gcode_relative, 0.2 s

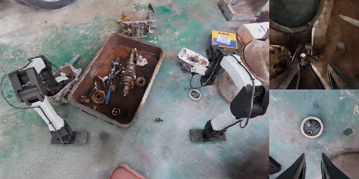R 276 -388 151, -1 0 -100, 88 -47 -1, 26. L 261 505 57, -35 -7 -93, -54 -80 27, 47. Camera -170 23 928, 47 0 -88, -2 -100 0

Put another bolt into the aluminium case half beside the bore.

T1 G91 G1 X-15.9 Y22.8 Z-7.4 A0.5 B0.5 C-4.5 S26.8
T2 G91 G1 X1.3 Y0.4 Z10.2 A0.2 B-0.5 C-0.5 S52.8
